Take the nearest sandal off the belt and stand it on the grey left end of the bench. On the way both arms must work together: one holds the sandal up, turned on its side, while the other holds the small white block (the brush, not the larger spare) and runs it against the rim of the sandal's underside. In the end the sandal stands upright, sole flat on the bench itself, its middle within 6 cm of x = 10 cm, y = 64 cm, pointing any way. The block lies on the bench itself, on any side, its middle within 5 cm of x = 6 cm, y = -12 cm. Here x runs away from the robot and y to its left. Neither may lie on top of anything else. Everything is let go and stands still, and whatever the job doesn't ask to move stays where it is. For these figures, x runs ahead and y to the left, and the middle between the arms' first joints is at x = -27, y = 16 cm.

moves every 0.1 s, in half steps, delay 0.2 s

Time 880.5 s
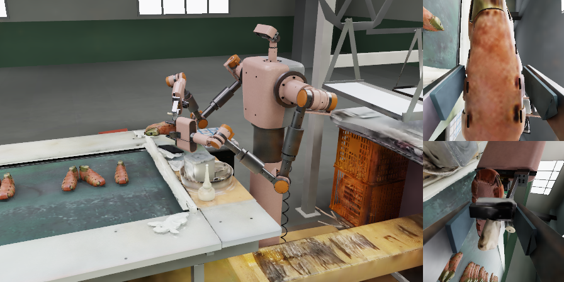C520 R458633703494543410502410457042e486672807 L450642690426501568499400500060e575686635

R500506487e495498509
R500500496e491498512
hold
hold
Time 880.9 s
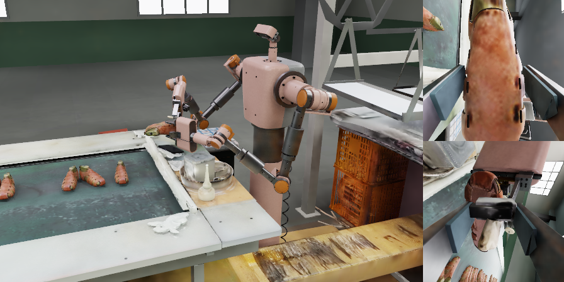C520 R458635699493543410503410457042e487672806 L450642690426501568499400500060e575686635

hold
R501500498
R501502496
R500502496
R500502496
R501502496
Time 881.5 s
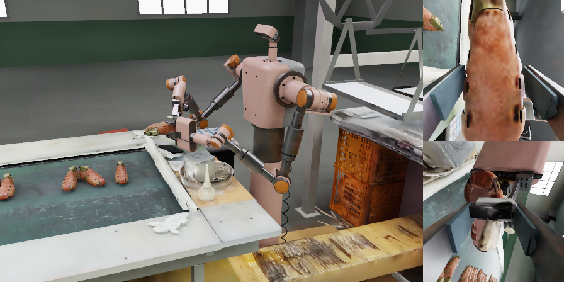C520 R458635699493543410502410457042e486672806 L450642690426501568499400500060e575686635

R501502496
R500502494e494498511
R500502494e491498512
R500504496
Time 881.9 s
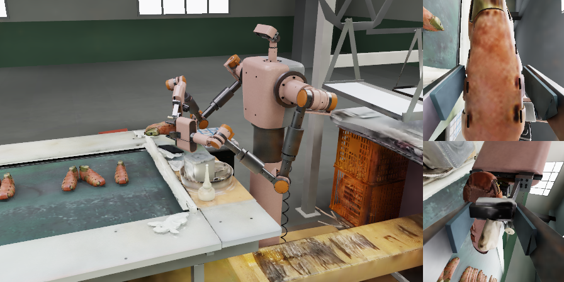C520 R458635698493543410502410457042e486671806 L450642690426501568499400500060e575686635

R500504496
R500500500
R500500500
hold
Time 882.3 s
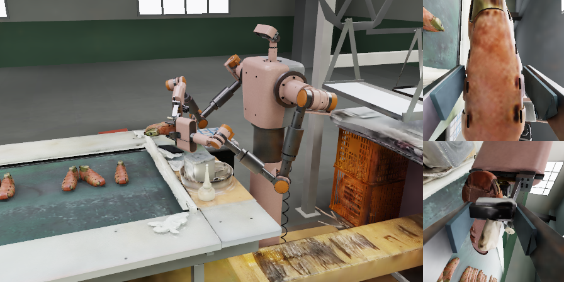C520 R458635697493543410502410457042e485671807 L450643689426501567499400500060e575686635

hold
R487500500
R477498498
R471496498
R467496498
R475498499
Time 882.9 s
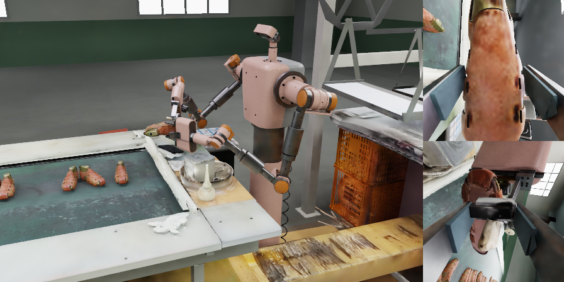C520 R456635697495543410503410457042e484670807 L450643689426501567498400500060e575686635

R475500497
R471500498
R468500499
R468500499
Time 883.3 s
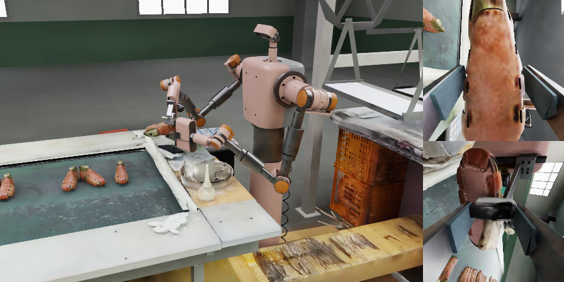C520 R450634697494542410503410457042e482668807 L450643689426501567498400500060e575686635

R473502498
R474502497
R475502497
R475502499
